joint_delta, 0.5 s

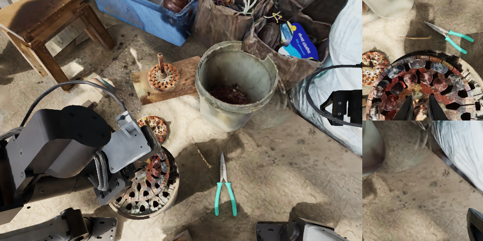R joints -12 77 98 -83 -5 -12, 278 -351 319, 48 -1 -88, 2 -100 2, 98. L joints -57 69 93 -80 0 1, 142 93 333, 31 -48 -82, -84 -54 0, 15. Camera 52 0 723, 42 3 -91, 4 -100 -2

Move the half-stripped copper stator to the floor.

L500487512539499502485
